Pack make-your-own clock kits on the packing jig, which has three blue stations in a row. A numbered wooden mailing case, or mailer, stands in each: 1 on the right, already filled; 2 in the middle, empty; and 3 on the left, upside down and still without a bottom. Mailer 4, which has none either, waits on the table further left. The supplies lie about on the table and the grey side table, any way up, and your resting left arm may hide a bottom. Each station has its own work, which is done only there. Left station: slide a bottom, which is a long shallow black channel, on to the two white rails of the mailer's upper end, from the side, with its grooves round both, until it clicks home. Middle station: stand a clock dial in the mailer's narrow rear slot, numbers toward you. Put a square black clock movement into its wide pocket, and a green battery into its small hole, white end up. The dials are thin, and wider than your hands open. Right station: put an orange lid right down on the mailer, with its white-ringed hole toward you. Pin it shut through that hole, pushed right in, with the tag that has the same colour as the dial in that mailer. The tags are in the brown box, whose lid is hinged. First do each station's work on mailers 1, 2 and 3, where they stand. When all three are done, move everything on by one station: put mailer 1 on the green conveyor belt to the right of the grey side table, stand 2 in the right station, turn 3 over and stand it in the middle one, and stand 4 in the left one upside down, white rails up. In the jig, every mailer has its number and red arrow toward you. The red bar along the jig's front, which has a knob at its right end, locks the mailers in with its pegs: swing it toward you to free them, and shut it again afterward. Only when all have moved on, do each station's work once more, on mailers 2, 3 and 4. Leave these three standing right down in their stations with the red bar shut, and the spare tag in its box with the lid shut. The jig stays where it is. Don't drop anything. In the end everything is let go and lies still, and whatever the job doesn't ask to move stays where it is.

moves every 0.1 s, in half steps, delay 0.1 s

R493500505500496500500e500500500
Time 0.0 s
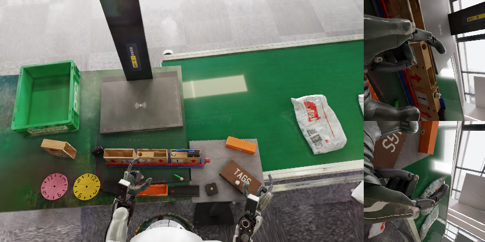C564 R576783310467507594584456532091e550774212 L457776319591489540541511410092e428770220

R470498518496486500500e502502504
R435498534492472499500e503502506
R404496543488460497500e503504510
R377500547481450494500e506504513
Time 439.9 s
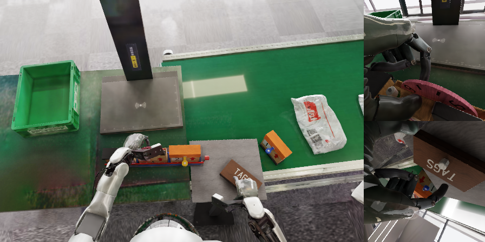C564 R559798301508600503485498599089e600767217 L458787352540591505488511401004e413760264

hold
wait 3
L498500500500500500527
L500500500500500500527
L500500500500500500517
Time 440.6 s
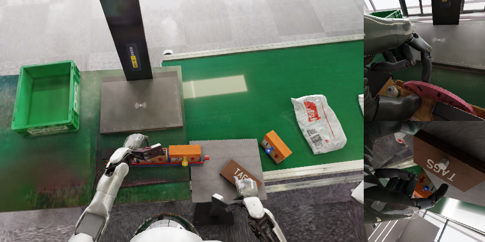C564 R559798301508600503485498599089e600767217 L458787352540592505488511401015e413760264

hold
hold
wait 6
L498488498
L494478497
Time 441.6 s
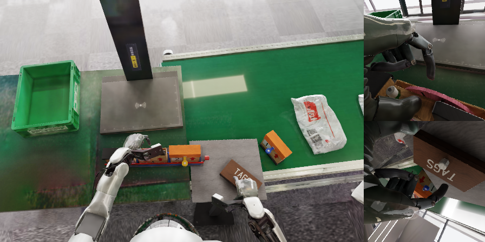C564 R559798301508600503485498599089e600767217 L458787352540592505488511401023e413761264

L489472495
L489472495502498498500
L489472495
L489472495
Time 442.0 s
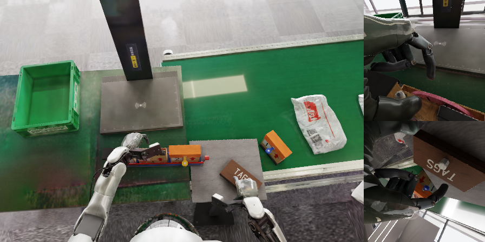C564 R559798301508600503485498599089e600767217 L456781351541591506488512401023e411761263

L489472495502500498500
L491476495
L490494487502498496500
L492506479503498494500
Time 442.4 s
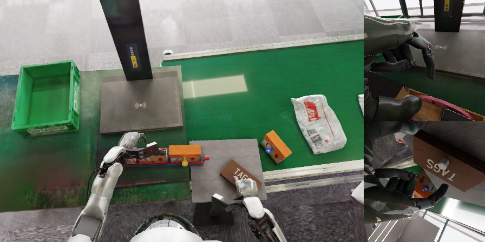C564 R559798301508600503485498599089e600767217 L455777350542590507488513402023e410761262

L489512471503498494500
L489512471504498496500
L491512473504498496500
L491512473501498494500
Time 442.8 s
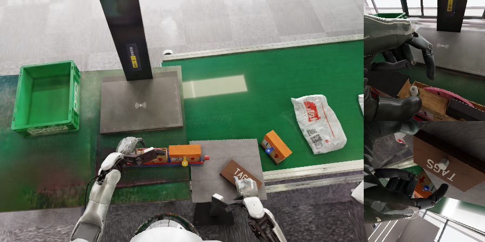C564 R559798301508600503485498599089e600767217 L453779344546588510490516402023e408765255

L489512471501496494500
L489512473503496494500
L491516475504498496500
L491520477504498496500
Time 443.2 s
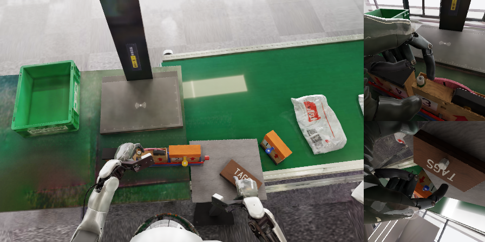C564 R559798301508600503485498599089e600767217 L452781339549586513493519402023e407767249

L493520477
L493520475502498496500
L493518477504498496500
L491522475504498496500
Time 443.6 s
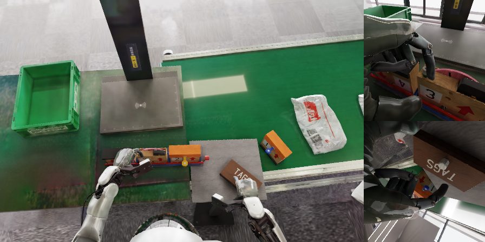C564 R559798301508600503485498599089e600767217 L451785334552584515495521402023e406769243

L491520477504498496500
L491520477502498496500
L494514485
L494512487502498496500
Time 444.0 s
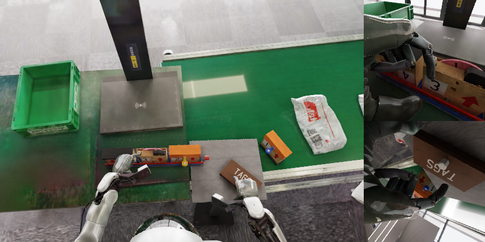C564 R559798301508600503485498599089e600767217 L450788330554582517496523403023e405770238

L494512487504498496500
L492518485502498496500
L492516487502498498500
L494514487502498498500
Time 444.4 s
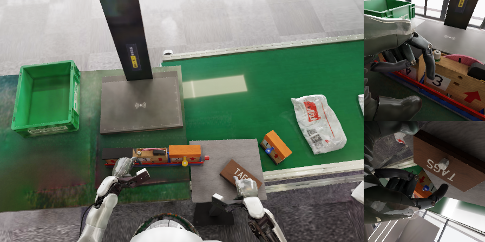C564 R559798301508600503485498599089e600767217 L449790328557580519498525403023e405770234

L495512489502500498500
L495512491502500498500
L495512491
L495512491502498498500
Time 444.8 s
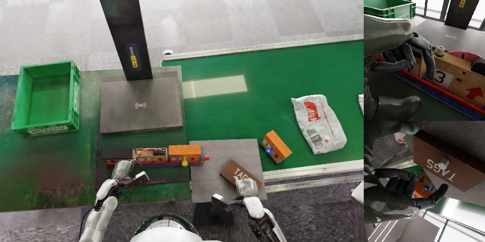C564 R559798301508600503485498599089e600767217 L448792326558579521498527404023e404770232

L495510493
L495508493
L495508493500498498500
L495508493
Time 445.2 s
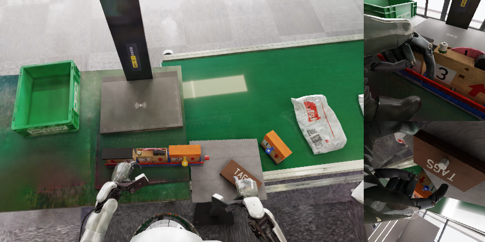C564 R559798301508600503485498599089e600767217 L448794324559578522499528404023e404770230

L497508492502498498500
L497508494
L497510492502500498500
L497508492
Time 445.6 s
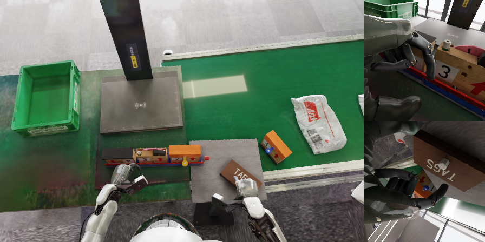C564 R559798301508600503485498599089e600767217 L447795323560577523501529404023e404770228

L497508492500498496500
L496506496
L498504498
hold
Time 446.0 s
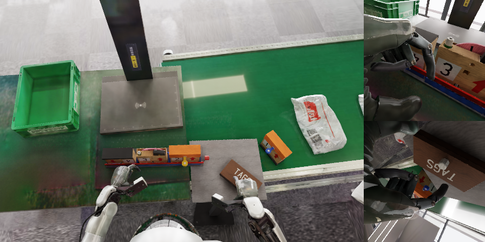C564 R559798301508600503485498599089e600767217 L447796322561576524501529404023e404770226

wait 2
L499490492
L498482484
L496478480
L494480481
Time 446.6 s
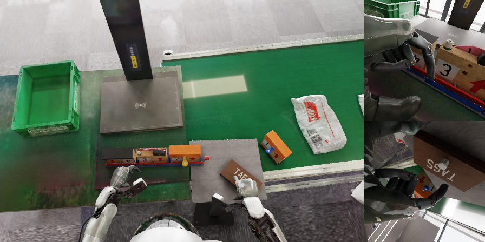C564 R559798301508600503485498599089e600767217 L447793319561575524502529404023e404770224

L496478480
L496478480
L496478480
L496482480
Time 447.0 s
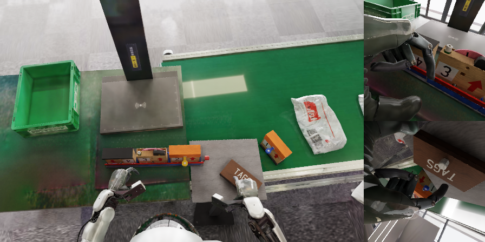C564 R559798301508600503485498599089e600767217 L446789316561575524502529404023e402770220

L494480483500500502540
L492478485500500502540
L492474487500500502540
L492474487500500500531
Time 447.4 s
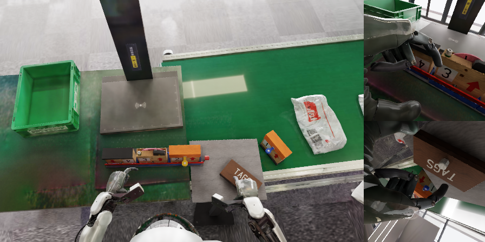C564 R559798301508600503485498599089e600767217 L446784313561576524502529404069e401769217

L492474487500500500520
L490476487500500502507
L492474487
L493478489
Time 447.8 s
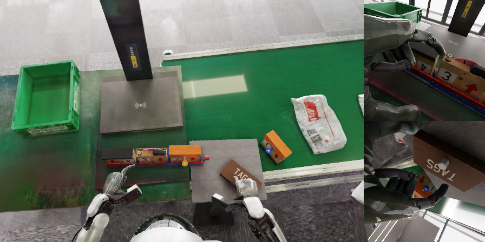C564 R559798301508600503485498599089e600767217 L444780310561576524502529404087e400769216

L495488493
L498498496
hold
hold
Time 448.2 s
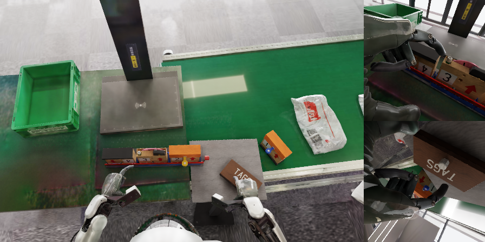C564 R559798301508600503485498599089e600767217 L444778309561576524502529404087e399768214

hold
hold
hold
hold
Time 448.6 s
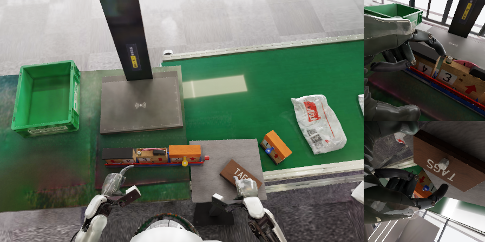C564 R559798301508600503485498599089e600767217 L444778309561576525502529404087e399768214

hold
hold
hold
hold
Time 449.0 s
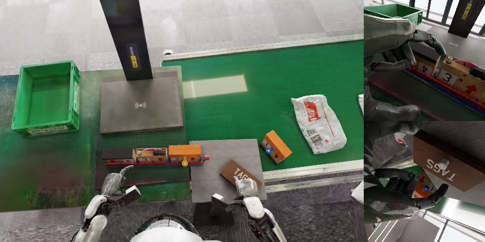C564 R559798301508600503485498599089e600767217 L444778309560576524502529404087e399768214

hold
hold
hold
hold
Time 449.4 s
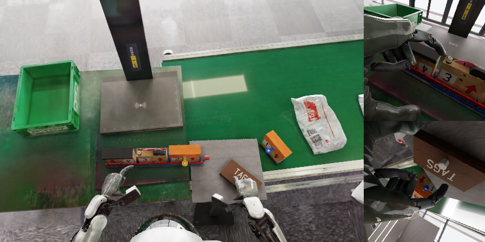C564 R559798301508600503485498599089e600767217 L444778309560576524502529404087e399768214

done
